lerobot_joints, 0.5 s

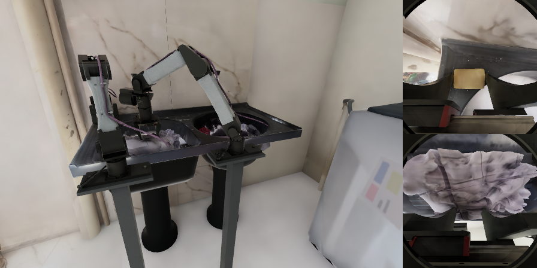R joints 57 121 93 -59 7 57, 203 108 35, 12 -1 -99, 0 -100 1, 64. L joints 9 125 78 10 1 1, 550 321 20, 79 12 -60, 14 -99 -1, 87. Camera -583 138 384, 86 -31 -40, -34 -94 0
{"right_j1.pos": 57.3, "right_j2.pos": 120.6, "right_j3.pos": 92.6, "right_j4.pos": -58.8, "right_j5.pos": 6.5, "right_j6.pos": 57.4, "right_grip.pos": 74, "left_j1.pos": 9.3, "left_j2.pos": 125.1, "left_j3.pos": 78.0, "left_j4.pos": 10.4, "left_j5.pos": 0.8, "left_j6.pos": 1.1, "left_grip.pos": 99}

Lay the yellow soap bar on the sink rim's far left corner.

{"right_j1.pos": 56.7, "right_j2.pos": 114.6, "right_j3.pos": 105.3, "right_j4.pos": -75.0, "right_j5.pos": 11.3, "right_j6.pos": 59.9, "right_grip.pos": 85, "left_j1.pos": 10.0, "left_j2.pos": 112.7, "left_j3.pos": 72.8, "left_j4.pos": 6.7, "left_j5.pos": 4.1, "left_j6.pos": 2.8, "left_grip.pos": 100}
